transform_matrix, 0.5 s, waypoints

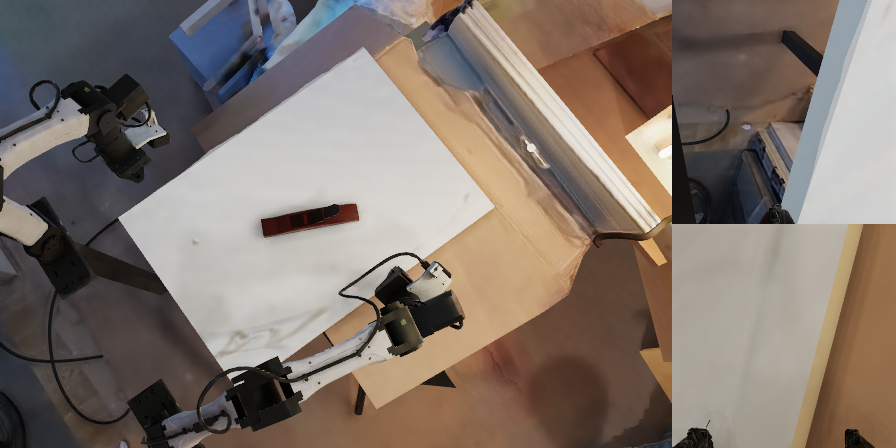R 550 -240 45, 35 46 -81, 23 -88 -41, 42. L 232 234 53, -6 -39 -92, 20 -91 37, 0. Camera 368 -275 1406, 10 14 -98, 82 -57 0
right matrix: 0.908 0.229 0.351 0.550 0.044 -0.884 0.465 -0.240 0.417 -0.406 -0.813 0.045; gripper: 0.042
left matrix: 0.977 0.204 -0.060 0.232 0.166 -0.907 -0.386 0.234 -0.133 0.368 -0.920 0.053; gripper: 0.000

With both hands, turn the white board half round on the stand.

right matrix: 0.918 0.254 0.304 0.523 0.074 -0.864 0.498 -0.232 0.389 -0.434 -0.812 0.037; gripper: 0.043
left matrix: 0.977 -0.185 0.103 0.242 -0.125 -0.898 -0.423 0.227 0.171 0.400 -0.900 0.039
